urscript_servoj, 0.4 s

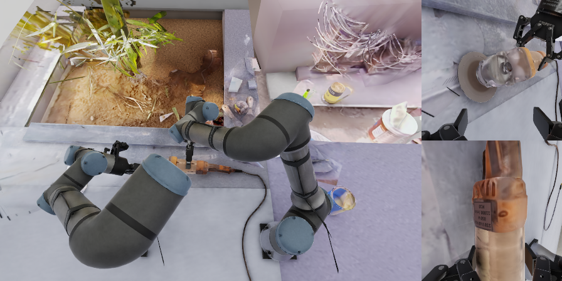R joints -43 -126 -93 -89 129 121, 318 90 51, -79 8 -61, -62 -8 78, 65. L joints -31 -69 -146 -93 65 76, 263 264 93, 8 -69 -72, -17 -72 67, 88. Camera -91 -8 1026, 49 -1 -87, 2 -100 2
servoj([-0.7462, -2.1943, -1.6192, -1.5530, 2.2585, 2.1089]) # right
rq_move(66) # right
servoj([-0.5358, -1.2039, -2.5510, -1.6158, 1.1355, 1.3236]) # left
rq_move(0) # left

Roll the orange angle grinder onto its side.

servoj([-0.7335, -2.1404, -1.6582, -1.4893, 2.2307, 2.1636]) # right
rq_move(185) # right
